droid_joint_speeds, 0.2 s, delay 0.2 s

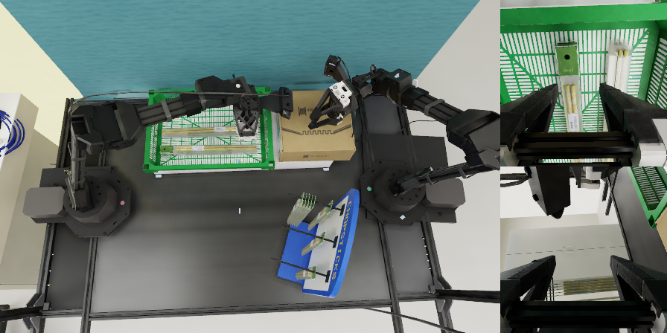R joints -60 -11 43 81 90 -32, 139 -176 251, -48 87 -12, 5 -11 -99, 56. L joints 21 28 -20 0 79 23, 181 -11 145, 0 -5 -100, -100 3 0, 41. Camera -251 1 1032, 33 -1 -95, -4 -100 0

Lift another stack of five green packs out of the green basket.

[0.00, 0.00, 0.00, 0.00, 0.00, 0.00, 0.01, 0.02, 0.05, -0.06, 0.01, 0.08, 0.02, 0.25]
